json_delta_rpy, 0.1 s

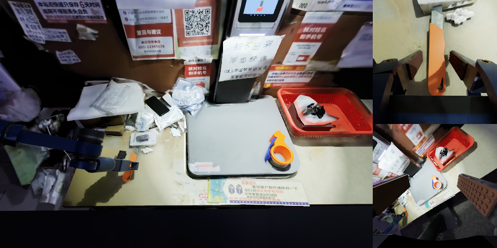R 249 -508 540, 57 -1 -82, -52 -78 -36, 75. L 358 247 22, 41 -7 -91, -16 -99 1, 50. Base. Head 0 53. Camera 23 1 760, 60 -1 -80, -1 -100 0

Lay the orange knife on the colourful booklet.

{"left": {"grip": 0.61}}
